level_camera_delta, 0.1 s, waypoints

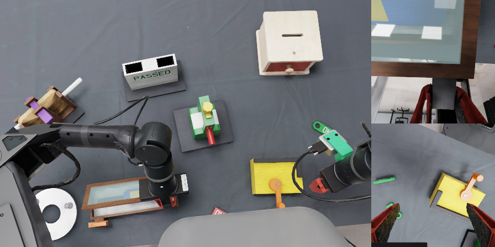R 333 734 38, 1 100 -8, -90 -3 -43, 98. L -44 799 -21, 7 87 -49, 99 0 15, 20. Camera 921, 0 98 22, 100 0 0

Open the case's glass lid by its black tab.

R501501498 L497481523503500500494
